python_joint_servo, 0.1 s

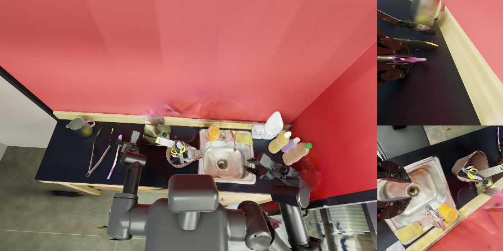R joints 35 -41 -42 -150 1 48 80, 299 -311 278, 37 44 -82, 88 -46 15, 30. L joints -6 15 0 -91 -19 58 10, 482 493 27, 53 60 -60, 10 -74 -66, 13. Camera -5 8 1313, 45 1 -89, 6 -100 2
right.servo_j([0.615, -0.720, -0.737, -2.623, 0.026, 0.831, 1.392])
right.gripper.move(0.030)
left.servo_j([-0.110, 0.255, -0.006, -1.591, -0.337, 1.015, 0.176])
left.gripper.move(0.013)

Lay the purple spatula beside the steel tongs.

left.servo_j([-0.084, 0.289, -0.027, -1.693, -0.313, 1.105, 0.176])
left.gripper.move(0.032)
